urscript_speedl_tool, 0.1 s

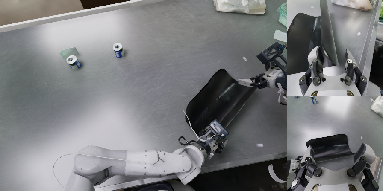R 340 599 385, -47 56 68, 82 -2 57, 126. L 253 796 207, 72 40 56, 61 1 -79, 71. Camera 874, -8 89 45, 100 9 0

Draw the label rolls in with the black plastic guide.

speedl(in_tool([0.000, 0.000, 0.000, 0.00, 0.00, 0.00]), a=5) # right
rq_move(0) # right
speedl(in_tool([-0.028, -0.001, 0.007, 0.00, 0.00, 0.00]), a=5) # left
rq_move(116) # left
